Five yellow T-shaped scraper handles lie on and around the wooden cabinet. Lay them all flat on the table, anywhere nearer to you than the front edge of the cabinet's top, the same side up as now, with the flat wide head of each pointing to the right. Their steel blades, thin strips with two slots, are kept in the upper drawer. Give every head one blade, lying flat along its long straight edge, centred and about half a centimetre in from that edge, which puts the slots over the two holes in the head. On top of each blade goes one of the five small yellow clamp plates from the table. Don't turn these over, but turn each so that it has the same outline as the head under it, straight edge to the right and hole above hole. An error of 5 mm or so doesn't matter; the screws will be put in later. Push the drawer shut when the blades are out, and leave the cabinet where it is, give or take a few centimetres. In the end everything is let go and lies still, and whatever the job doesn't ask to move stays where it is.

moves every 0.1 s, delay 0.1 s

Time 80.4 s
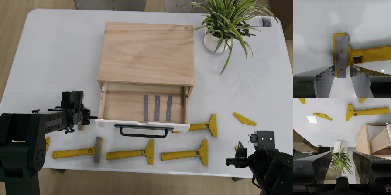C567 R571687291502567574400498504041 L425741327493594534400492502025

R453499527491501501491 L495461488504500499500
R446503530488503501500 L488454477507500499500
R443506532487504501500 L482451470511501498500
R443509531487505501500 L481449470514502497500
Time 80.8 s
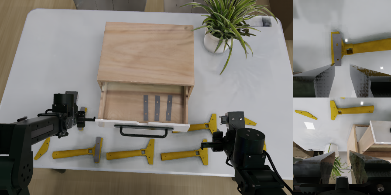C567 R551686302499575566400498501030 L423727321493592539400492502025

R444513530487505500500 L483449469515502496500
R444515530487504500500 L485449468516502496500
R446519529488504500500 L487451466517502497500
R447522528488504500500 L488452465518502497500
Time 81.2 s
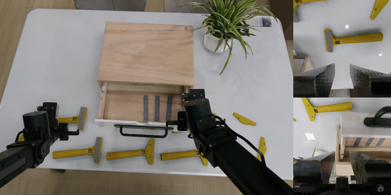C567 R528690316500584554400498504030 L416708307497584555400496501025

R452524525488503499500 L491457468517502497500
R458523522489503499500 L493462472516503497500
R469521516491502499500 L496472478512503498500
R477518511492502499500 L498478484509502498500
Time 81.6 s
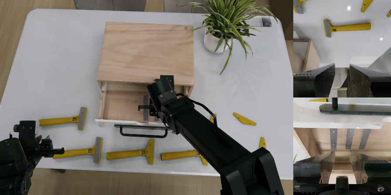C567 R508698326500590543400497506030 L412693295500571570400499501025

R489512504495502499500 L501488491505502499500
R497507499497501499500 L502496496
R502504497 L502499499
R502503499 L501498500
